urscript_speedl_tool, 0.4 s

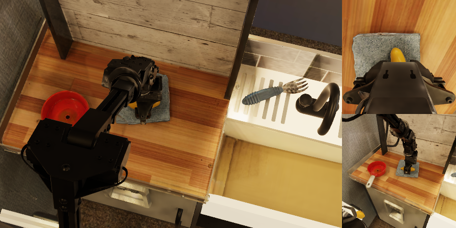R -51 843 342, 0 100 2, 4 2 -100, 33. Camera 999, 0 93 36, 100 0 0

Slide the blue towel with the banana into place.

speedl(in_tool([0.082, 0.142, -0.001, 0.01, 0.00, 0.00]), a=5)
rq_move(84)
